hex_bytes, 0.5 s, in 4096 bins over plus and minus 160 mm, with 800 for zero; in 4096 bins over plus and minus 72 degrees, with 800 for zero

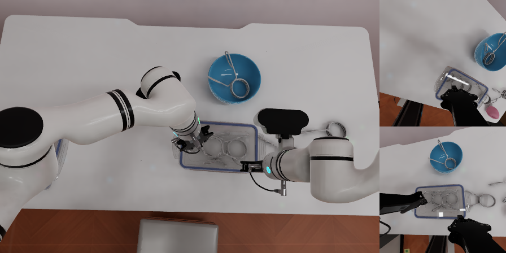R 173 752 90, -13 99 10, 99 14 -4, 0. L 45 768 152, 22 97 -6, 88 -17 45, 0. Camera 846, 3 97 25, 100 -3 0

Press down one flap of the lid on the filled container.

A24A0387B7D67CD804FFF800800800800800800FFF
